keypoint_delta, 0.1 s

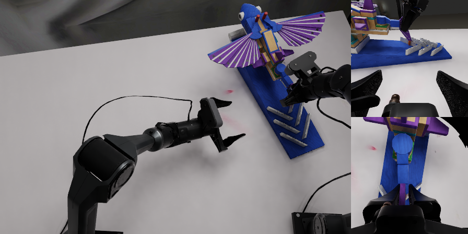R 270 731 405, -22 87 43, 87 -2 49, 13. L 96 763 333, 88 34 32, 30 11 -95, 99. Camera 843, -9 91 41, 99 10 0

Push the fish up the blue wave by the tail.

R510498513504500501495499499 L500500500502500495499499504
